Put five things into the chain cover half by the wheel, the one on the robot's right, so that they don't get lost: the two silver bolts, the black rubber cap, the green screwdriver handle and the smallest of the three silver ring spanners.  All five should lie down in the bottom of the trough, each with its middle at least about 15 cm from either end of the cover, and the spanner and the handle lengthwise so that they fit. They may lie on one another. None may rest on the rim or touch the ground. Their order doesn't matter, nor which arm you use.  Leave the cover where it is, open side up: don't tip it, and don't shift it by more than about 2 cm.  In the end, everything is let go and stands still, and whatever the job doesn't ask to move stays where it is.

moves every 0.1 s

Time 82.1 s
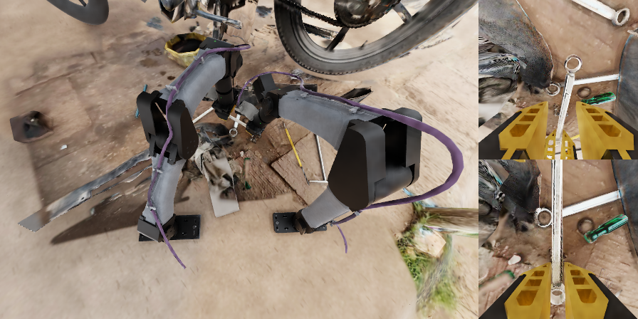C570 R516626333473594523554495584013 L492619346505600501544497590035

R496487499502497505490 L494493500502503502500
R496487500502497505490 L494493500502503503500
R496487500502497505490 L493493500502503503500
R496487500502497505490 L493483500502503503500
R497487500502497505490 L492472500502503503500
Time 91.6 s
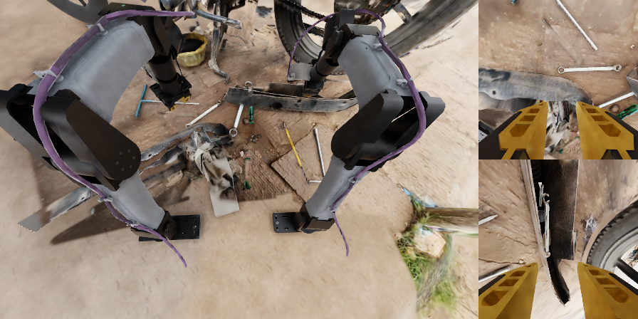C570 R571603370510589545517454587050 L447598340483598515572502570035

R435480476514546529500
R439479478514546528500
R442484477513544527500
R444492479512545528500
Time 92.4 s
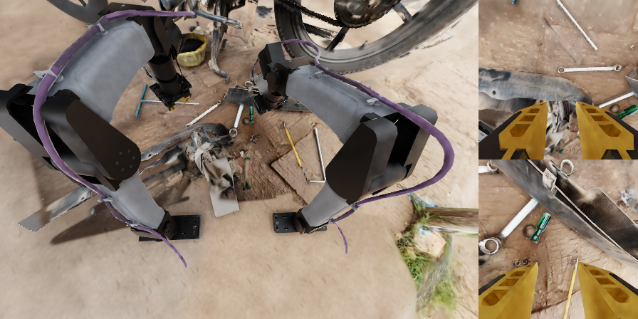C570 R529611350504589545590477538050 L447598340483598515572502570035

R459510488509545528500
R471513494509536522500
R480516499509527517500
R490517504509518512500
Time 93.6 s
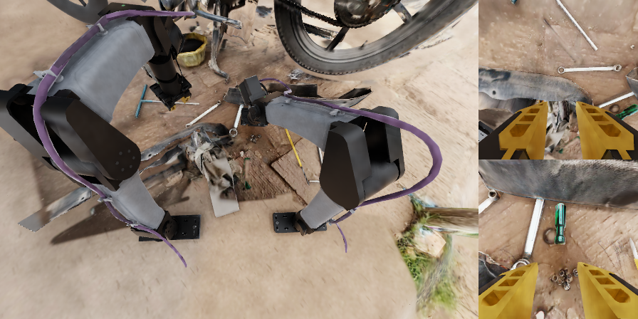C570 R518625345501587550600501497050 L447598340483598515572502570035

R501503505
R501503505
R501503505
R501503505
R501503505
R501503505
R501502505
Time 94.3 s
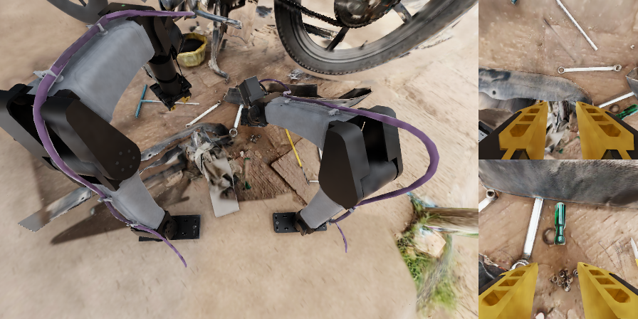C570 R518626345501587550600501497050 L447598340483598515572502570035

R501500504
R500499503
R500498503
R500498502
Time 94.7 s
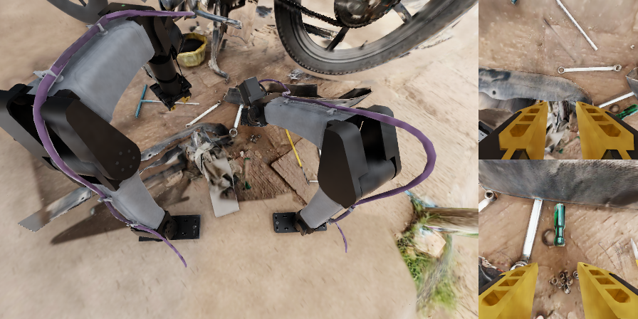C570 R518626346502586550600500497050 L447598340483598515572502570035

R500499502
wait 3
R500498501
R500498501
R500498501
R500498501
R500498501
R501510510
R501522518501502500500
R500522518
R501520519
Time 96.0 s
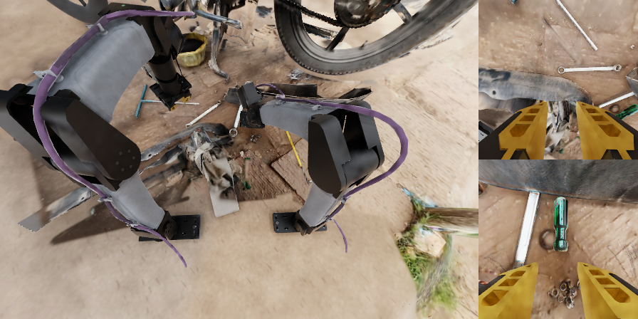C570 R518634348503588548600499496050 L447598340483598515572502570035

R502512521503502501500
R501509523504502502500
R501508519503501501500
R501508515
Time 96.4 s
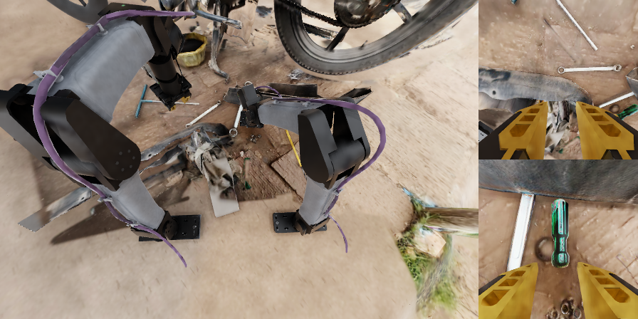C570 R518639352504587549600499494050 L447598340483598515572502570035

R501506513
R501505512
R501502510
R501502509
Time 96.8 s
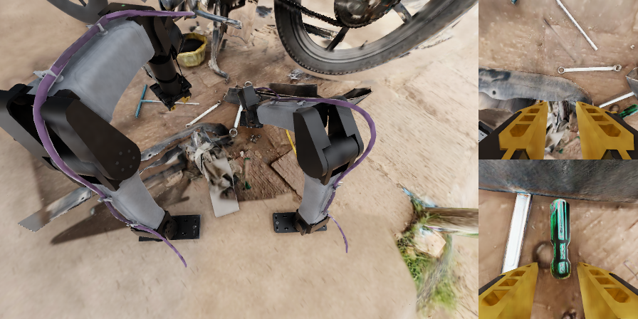C570 R518642354504587550600500493050 L447598340483598515572502570035

R500502510
R501504510
R502505510
R502503508
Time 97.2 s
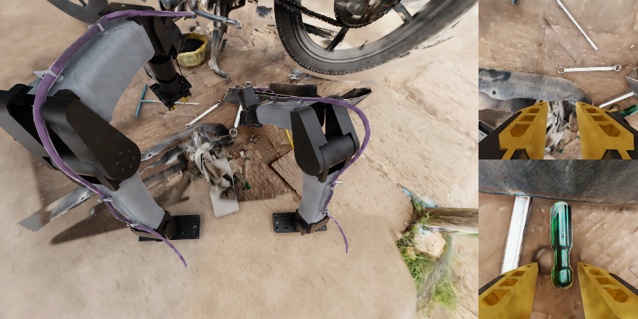C570 R518643356504586551600500493050 L447598340483598515572502570035

R502502506
R502502504
R502502503
R502502503
R502502503
R502502503
R502502503
R502502503
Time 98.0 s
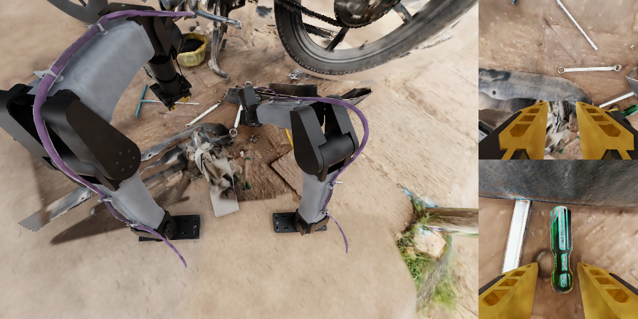C570 R518643357504586551600500493050 L447598340483598515572502570035

R501502502
hold
R499502499
R499502498
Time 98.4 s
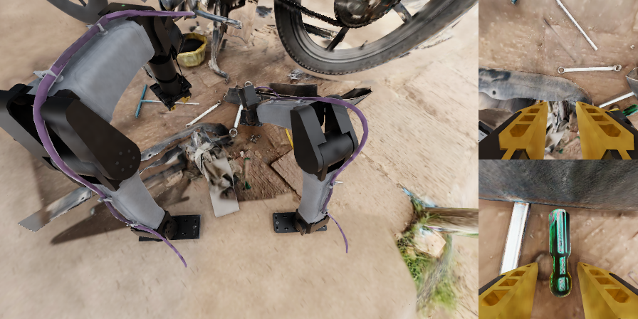C570 R519643358504586552600500493050 L447598340483598515572502570035

R499502498
R499502499
R499502499
R499502498
R499502498
R499502498
R499500500500500500460
R499499501501500500460
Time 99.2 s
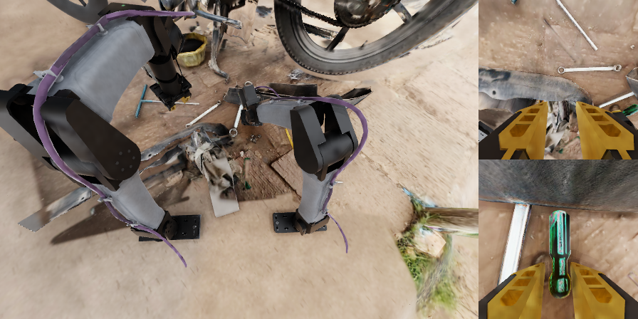C570 R518643358504585552600500493027 L447598340483598515572502570035

R499500500500500500471
R500500499500500500477
R500500499500500500477
R500500499500500500477
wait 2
R499491497
R499481494
R499470492
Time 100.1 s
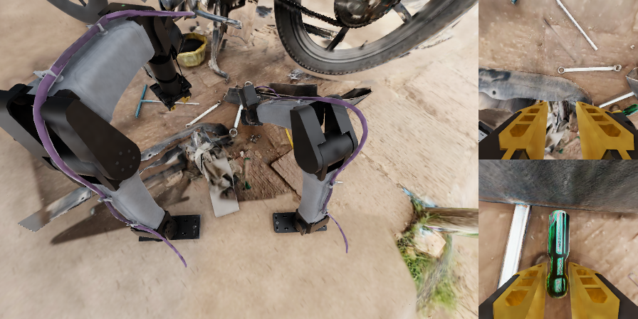C570 R518643358504585552600500493025 L447598340483598515572502570035

R499459489
R499440485
R497424486
R496413488503497500490
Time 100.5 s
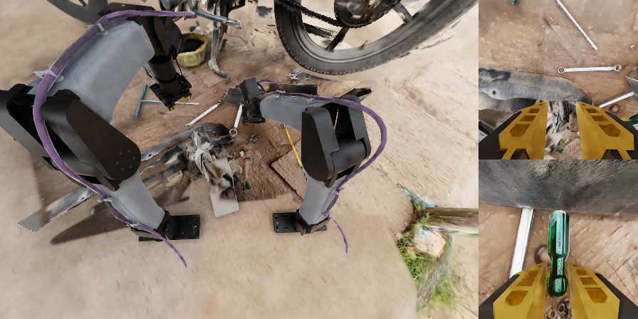C570 R519632356504586551600499493025 L447598340483598515572502570035

R497413488503494498490
R501426492501481490490
R504439495500469482490
R507449500500459477490
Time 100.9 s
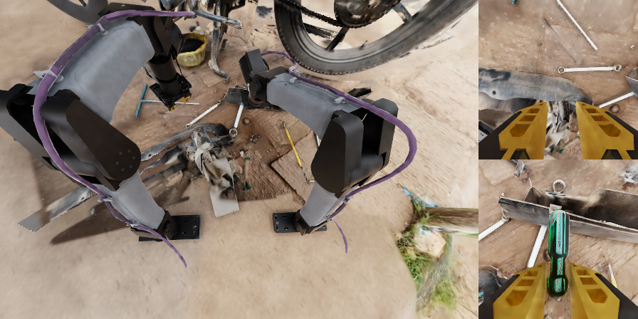C570 R518612358502584555599491511025 L447598340483598515572502570035

R508451503500454475490
R510450507502452474490
R509450509503451473490
R511460513502450472490
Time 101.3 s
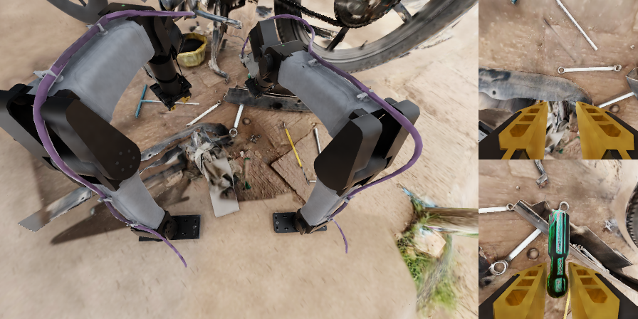C570 R522597363499581559580466549025 L447598340483598515572502570035

R514469518501450471490
R518484521501451470490
R519496520501451469490
R519500520502451469490
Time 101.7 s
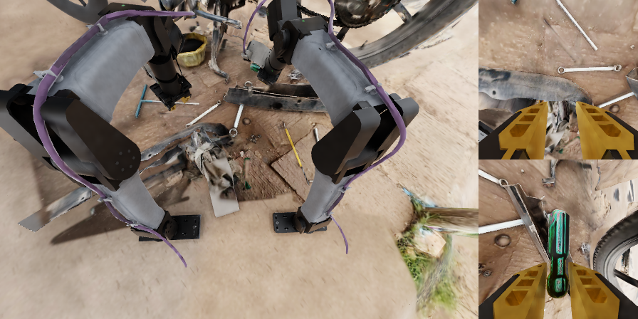C570 R530591373496579561540445574025 L447598340483598515572502570035

R518498525504450470490
R519495530506450471490
R521495532506450471490
R516498526506452472490
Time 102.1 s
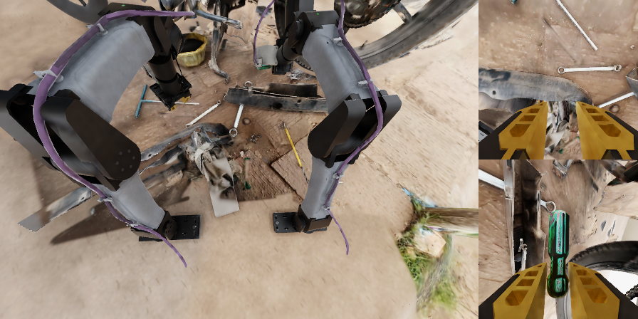C570 R540591385493577564488436576025 L447598340483598515571502570035

R511502519504455474490
R503512510499466482490
R498519507495477490490
R495526500492486496490
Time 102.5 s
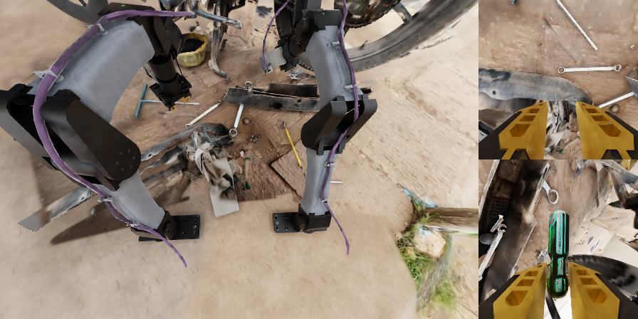C570 R544594393490576564455439566025 L447598340483598515571502570035

R494531493490491499490
R494530489489494501490
R494527490491495502490
R494530492491496502490
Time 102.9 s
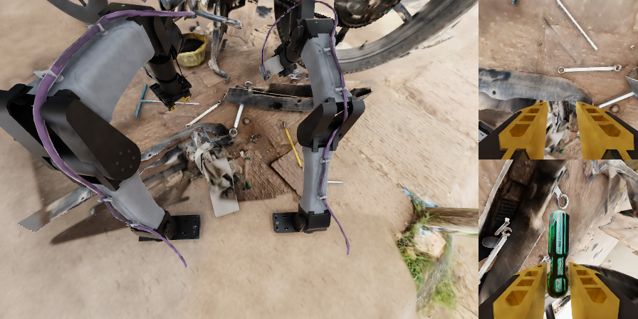C570 R544602393489581558451445568025 L447598340483598515571502570035

R495532492490496502490
R495530494491496502490
R495531494491496503490
R495527492492497503490
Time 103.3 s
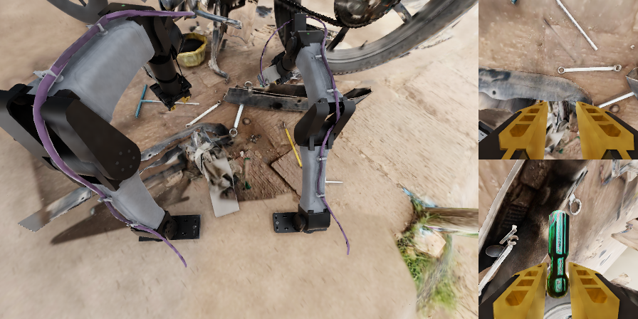C570 R544613393489585552449450571025 L447598340483598515571502570035

R495523491492497504490
R495521492494498503490
R495521494495498502490
R495522495495498500490
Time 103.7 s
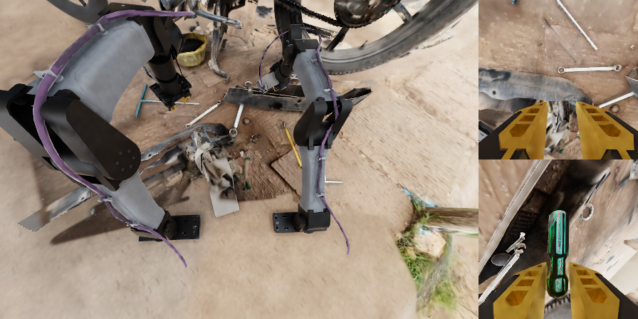C570 R544620391489588546449455573025 L447598340483598515571502570035

R494514499
R495509500
R495506500
R495505498
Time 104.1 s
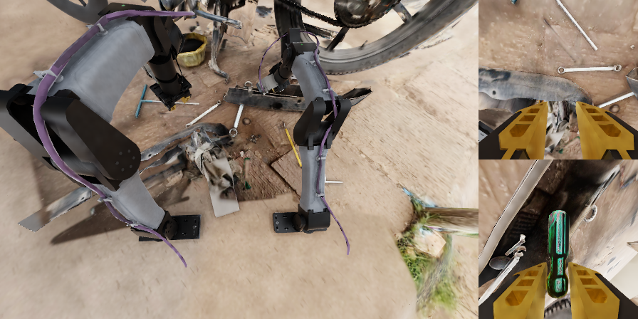C570 R544622391489588546449455573025 L447598340483598515571502570035

R495503498
R495503498
R495503497
R495503497
R495503497
R495504497
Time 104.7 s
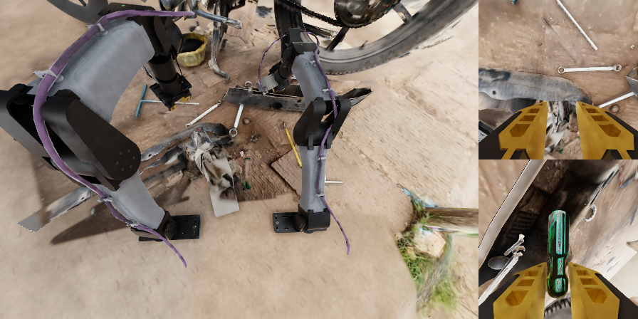C570 R544622392489588547448455573025 L447598340483598515571502570035

R495504496
R495504497
R495504496
R495503496
R495503496498498500514
R495503496498498500509
R495503496499499500507
R496504495
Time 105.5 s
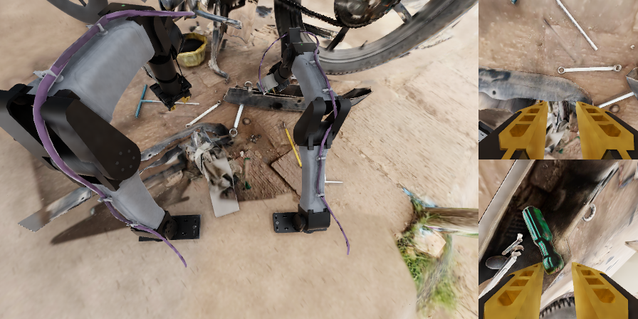C570 R544622393489587548448454572033 L447598340483598515571502570035

R496504495
R497502492496499501500
R497502492496499501500
R496502492497499501500
R495502492496499501500
R495503492496499501500
R495502492497499501500
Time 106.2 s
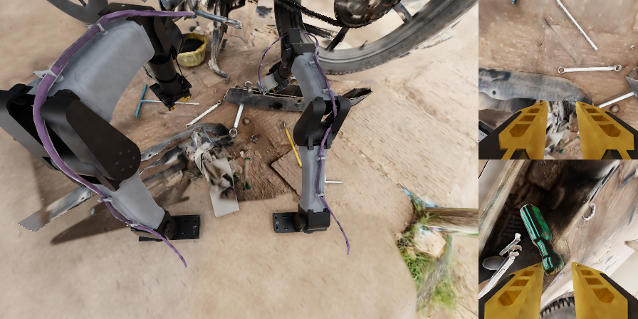C570 R544622393489587548448454572033 L447598340483598515571502570035

R495503492496499501500
R495503492496499501500
R495502492497499501500
R495502492496499501500
R495503492496499501500
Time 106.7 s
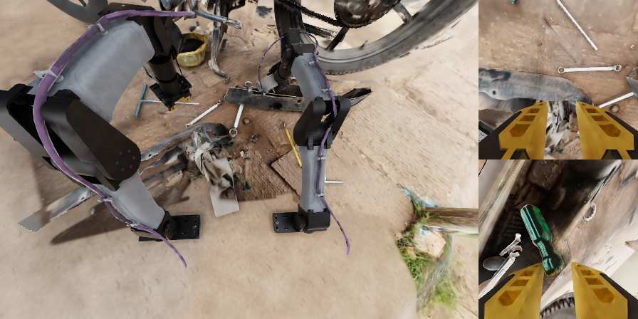C570 R544622393489587548448454572033 L447598340483598515571502570035

R496502492497499501500
R495503492496499501500
R495503492496499501500
R495501492497499501500
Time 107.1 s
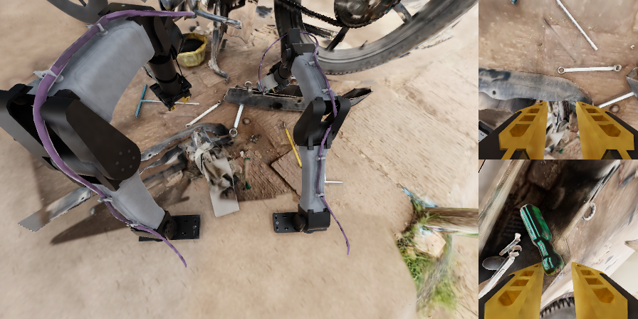C570 R544622393489587548448454572033 L447598340483598515571502570035

R496502492496499501500
R496503492496499501500
R501497492497500502500
R507492491498502503500
R510486491499503503500
R513477491500504504500
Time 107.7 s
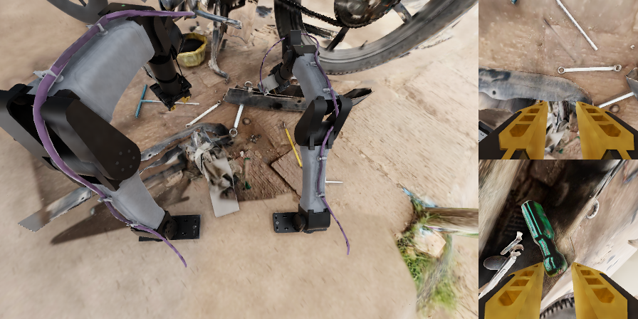C570 R546623393490587548449454573033 L447598340483598515571502570035

R511463491503505506500
R509452491504506507500
R504444492506508509500
R499439493507509511500
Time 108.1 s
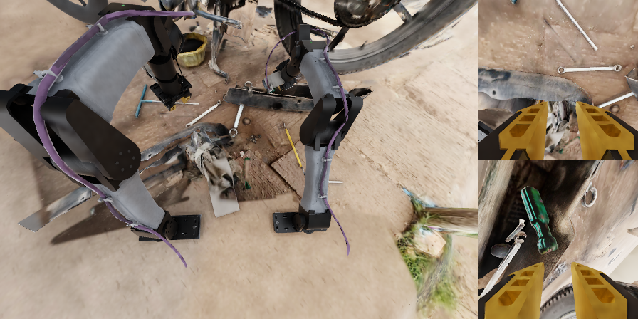C570 R551617392491586551454451574033 L447598340483598515571502570035

R495443492507508511500
R494449491506508511500
R494458491504506510500
R494465492503505509500
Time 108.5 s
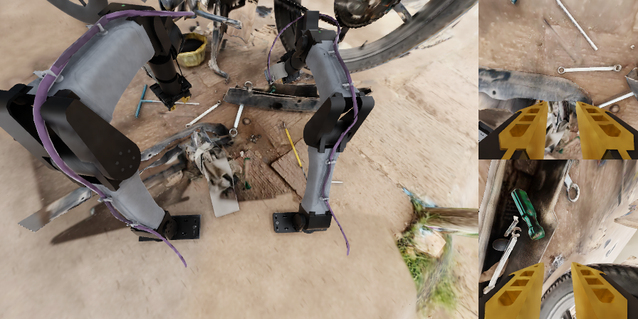C570 R551609392490583555462446575033 L447598340483598515571502570035

R494470493503504508500
R494468493503504508500
R495466493503504507500
R495464493504503507500
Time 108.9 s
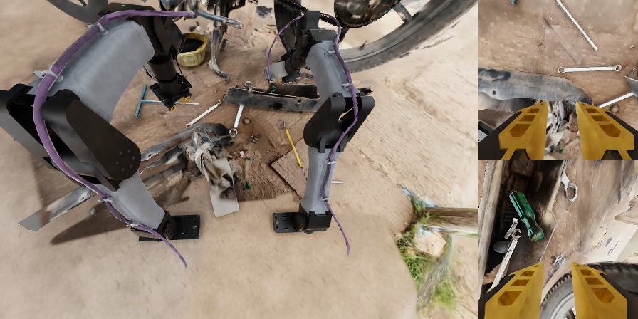C570 R551608392490583556466445576033 L447598340483598515571502570035

R495462492504503507500
R495463492504503507500
R495461491504503507500
R495460491505503507500
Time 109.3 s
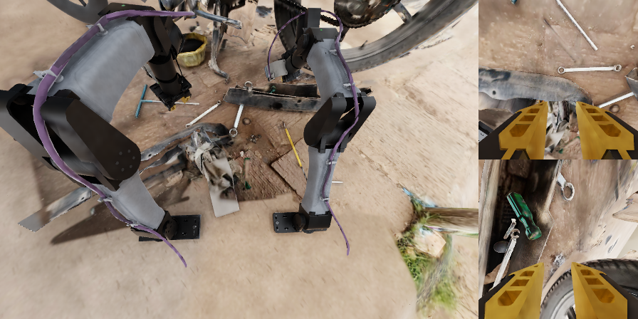C570 R551607392490582557468443576033 L447598340483598515571502570035

R495462491504503507500
R495465491504502506500
R495471492503501506500
R495473492502501506500
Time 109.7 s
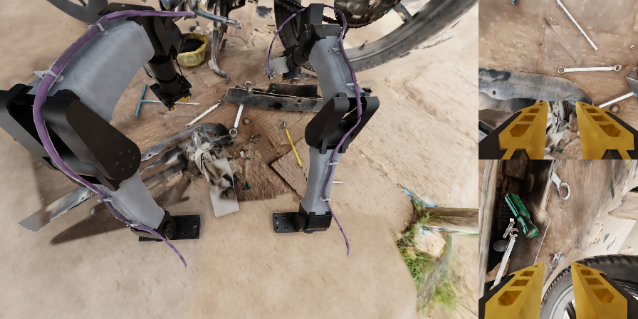C570 R551604392490581558470442576033 L447598340483598515571502570035

R495474492502501505500
R495473492502501505500
R495473492503501505500
R495474492502500505500
R495474492502500505500
R495474492502500505500
R495474492502500505500
R495474492502500505500
R495474493503501504500
R497477495503501503500
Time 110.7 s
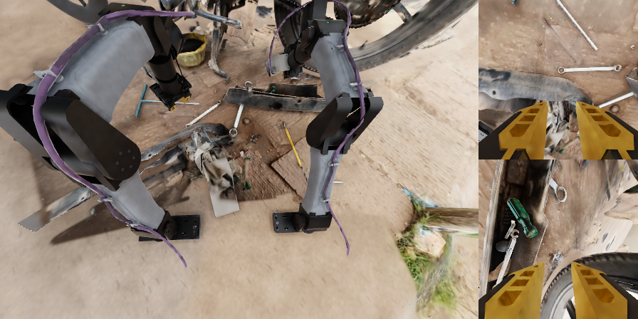C570 R550599391488580559472440575033 L447598340483598515571502570035

R498486497502500502500
R498498498
R498505499
R499505499
